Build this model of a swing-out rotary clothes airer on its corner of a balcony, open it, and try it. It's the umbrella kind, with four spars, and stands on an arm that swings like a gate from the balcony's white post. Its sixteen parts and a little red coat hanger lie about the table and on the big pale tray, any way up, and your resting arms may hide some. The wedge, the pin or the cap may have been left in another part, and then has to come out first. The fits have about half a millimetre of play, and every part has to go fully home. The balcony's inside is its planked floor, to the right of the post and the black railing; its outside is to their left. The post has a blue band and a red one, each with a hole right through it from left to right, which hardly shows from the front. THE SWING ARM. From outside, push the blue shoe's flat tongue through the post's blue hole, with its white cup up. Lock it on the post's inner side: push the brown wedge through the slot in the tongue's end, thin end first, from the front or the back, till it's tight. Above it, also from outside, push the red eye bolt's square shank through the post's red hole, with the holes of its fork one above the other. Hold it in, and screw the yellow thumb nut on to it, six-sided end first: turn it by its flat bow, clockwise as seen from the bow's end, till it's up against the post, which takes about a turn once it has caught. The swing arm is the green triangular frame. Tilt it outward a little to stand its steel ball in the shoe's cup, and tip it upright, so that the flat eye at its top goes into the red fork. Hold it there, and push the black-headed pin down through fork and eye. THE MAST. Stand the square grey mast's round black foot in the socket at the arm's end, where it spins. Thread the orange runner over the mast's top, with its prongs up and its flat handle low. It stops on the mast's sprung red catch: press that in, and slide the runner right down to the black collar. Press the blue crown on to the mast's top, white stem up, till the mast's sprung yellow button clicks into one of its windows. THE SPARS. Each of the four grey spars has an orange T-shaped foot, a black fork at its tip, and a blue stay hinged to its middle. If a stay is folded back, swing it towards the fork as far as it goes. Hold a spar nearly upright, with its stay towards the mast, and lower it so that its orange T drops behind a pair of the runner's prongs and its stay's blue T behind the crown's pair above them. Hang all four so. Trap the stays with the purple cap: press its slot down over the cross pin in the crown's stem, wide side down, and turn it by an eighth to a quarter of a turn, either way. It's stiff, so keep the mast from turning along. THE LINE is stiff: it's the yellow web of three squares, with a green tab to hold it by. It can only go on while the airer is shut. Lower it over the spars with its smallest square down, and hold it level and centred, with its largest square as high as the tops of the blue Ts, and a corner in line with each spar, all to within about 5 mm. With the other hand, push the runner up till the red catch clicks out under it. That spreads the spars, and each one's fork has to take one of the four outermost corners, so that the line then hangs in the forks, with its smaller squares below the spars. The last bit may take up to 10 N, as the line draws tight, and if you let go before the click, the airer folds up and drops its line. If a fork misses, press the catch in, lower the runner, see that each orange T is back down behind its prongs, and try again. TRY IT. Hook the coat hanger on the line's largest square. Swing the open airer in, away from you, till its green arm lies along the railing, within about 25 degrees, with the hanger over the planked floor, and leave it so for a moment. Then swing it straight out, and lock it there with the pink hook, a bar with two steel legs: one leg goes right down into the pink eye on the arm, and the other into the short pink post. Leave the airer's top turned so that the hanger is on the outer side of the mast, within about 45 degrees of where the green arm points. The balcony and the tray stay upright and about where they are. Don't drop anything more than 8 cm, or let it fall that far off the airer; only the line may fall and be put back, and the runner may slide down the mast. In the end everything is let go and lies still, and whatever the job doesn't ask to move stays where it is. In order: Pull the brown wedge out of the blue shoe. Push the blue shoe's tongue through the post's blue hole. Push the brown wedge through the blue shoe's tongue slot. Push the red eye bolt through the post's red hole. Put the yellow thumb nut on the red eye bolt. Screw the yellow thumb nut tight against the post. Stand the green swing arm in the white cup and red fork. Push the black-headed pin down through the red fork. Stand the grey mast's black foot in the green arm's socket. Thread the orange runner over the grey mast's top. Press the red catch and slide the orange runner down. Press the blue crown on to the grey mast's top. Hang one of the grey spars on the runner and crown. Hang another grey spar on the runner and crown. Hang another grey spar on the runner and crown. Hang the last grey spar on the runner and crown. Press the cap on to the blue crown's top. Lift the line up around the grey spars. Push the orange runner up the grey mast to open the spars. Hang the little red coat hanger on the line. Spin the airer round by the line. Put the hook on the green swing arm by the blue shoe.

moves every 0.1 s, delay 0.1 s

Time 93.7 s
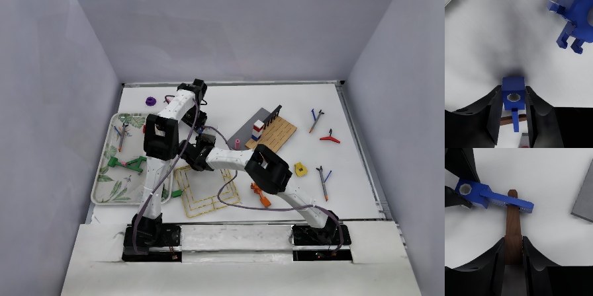C560 R486741396518543588597506477020 L474742415487598512556497583026

L500502499
L500502499
L500502499
L500502499
L500502499
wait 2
L499497498501495501500
L499493496503490502500
L497494494503486502500
L496497492502483502500
L494497495502483502500
L494497497501484502500
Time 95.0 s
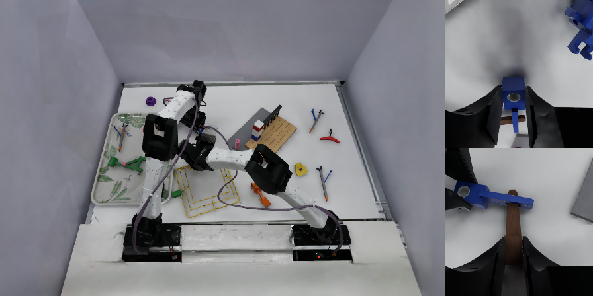C560 R486741396518543588597506477020 L474742414485598512545496589026

R499500499 L495496501502488501500
R499500498 L497495504502491501500
R499499498 L500494507503495501500
R498500497 L502493509503497501500
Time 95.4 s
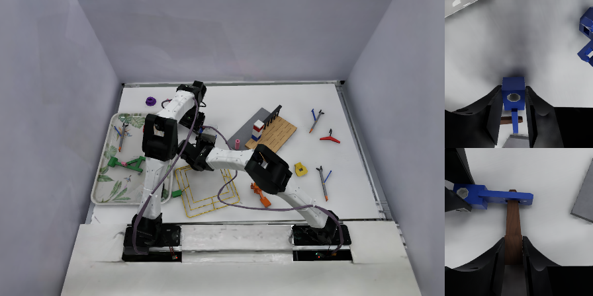C560 R486741396518543588597506477020 L473742414484598510536497593026

R498499496 L502495511503497501500
R498499495 L502496513502497501500
R498499495 L502496512503497501500
R498499495 L502496512504498501500
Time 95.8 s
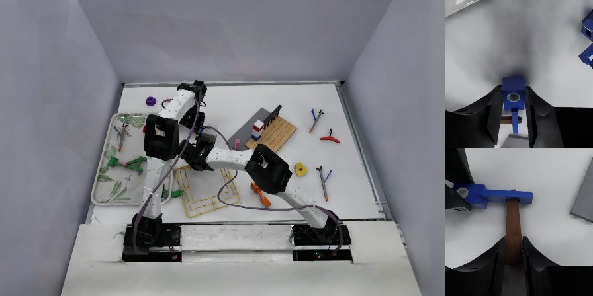C560 R486741396518544588597506477020 L473743414483598506535500594026

R498499495 L502495512505498500500
R497499496 L502495512506498500500
R498499496 L502495512506498500500
R498499496 L502495512506498500500
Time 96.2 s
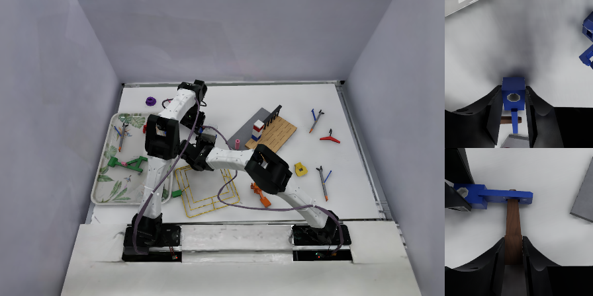C560 R486741396518544588597506477020 L473743414482598505535501594026

R498499496 L502496512506498500500
R498499496 L502496512506498500500
R498499496 L501496512506498500500
R498499497 L501496512506498500500
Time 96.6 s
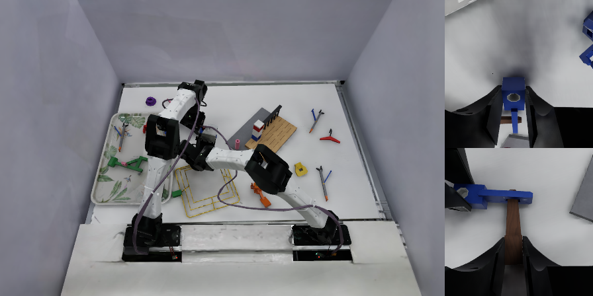C560 R486741396519544588597507476020 L473743413482598505535501594026

R498499497 L500496512506498500500
R498499497 L501496512506498500500
R498499497 L501496512505498500500
R498499498 L501496511505498500500
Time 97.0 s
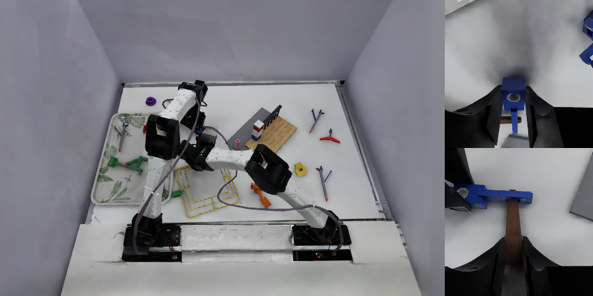C560 R486741395519544588597507476020 L473743413482598505535501594026

R498499498 L501496511505498500500
R497500498 L501497511505498499500
R497499499 L501497509504499499500
R501499506 L498502488494503500500
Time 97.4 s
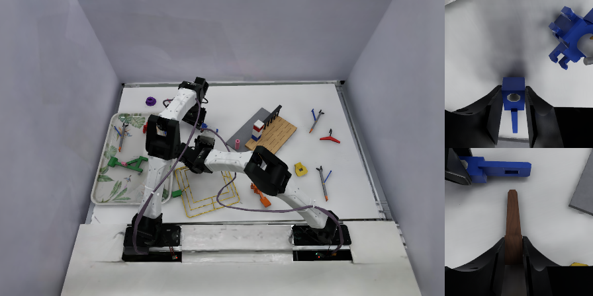C560 R485741392518543588597505478020 L475741421482597517530489595026

R506500513500502502490 L496506475489505502500
R506499514500502503490 L496506474488505502500
R505499512500502503490 L496506474488505502500
R505499511500502502490 L497505475489504502500
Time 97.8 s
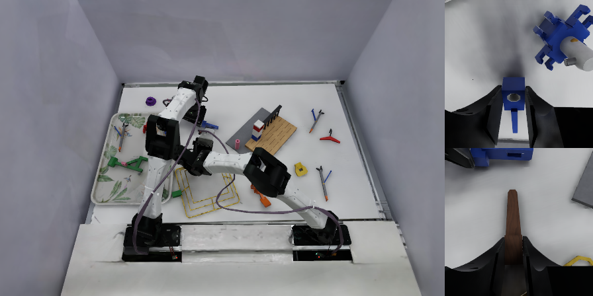C560 R484741391517543588598505479020 L474740423482597518529487595026

R505500509 L498505479490503501500
R503500504 L499504484493502500500
L499503489495501500500
L500502494
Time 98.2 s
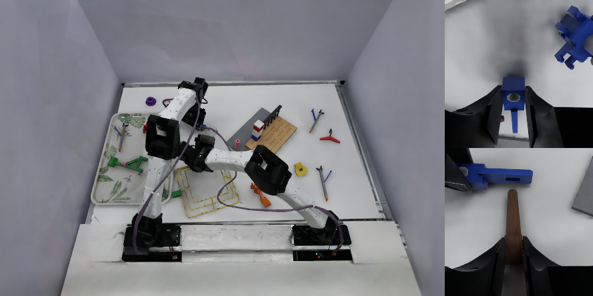C560 R485741394518544588597507477020 L474741418482598511533495594026

hold
L500499502
L501499503
L501499504
